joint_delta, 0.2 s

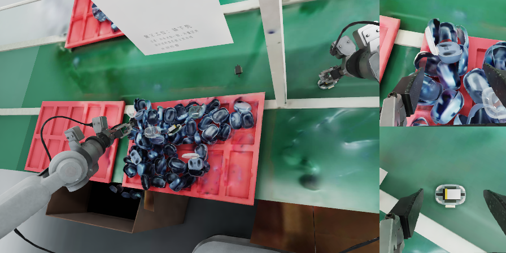R joints 55 59 -133 62 117 -23 -29, 700 -313 95, 40 23 -89, 50 -87 0, 70. L joints 92 21 -41 -119 -135 6 -34, 518 360 131, 63 1 -77, 20 -97 15, 67. Camera 304 -200 861, 25 38 -89, 11 -93 -36

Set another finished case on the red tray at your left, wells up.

R500500500500500500500501 L539518482512494477507490
